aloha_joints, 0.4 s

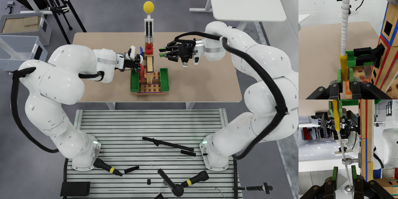R joints 38 -7 -24 -137 89 109 52, 451 -66 254, -1 98 -17, -100 -1 1, 26. L joints -48 10 24 -133 -100 119 141, 464 8 114, 3 -94 -33, -100 -3 -2, 12. Camera -192 -1 1043, 41 1 -91, 0 -100 -1
[-0.841, 0.175, 0.426, -2.315, -1.748, 2.079, 2.463, 0.15, 0.664, -0.123, -0.415, -2.389, 1.550, 1.894, 0.912, 0.32]

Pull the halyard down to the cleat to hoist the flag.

[-0.849, 0.164, 0.410, -2.369, -1.779, 2.090, 2.488, 0.00, 0.664, -0.123, -0.416, -2.389, 1.550, 1.894, 0.912, 0.32]
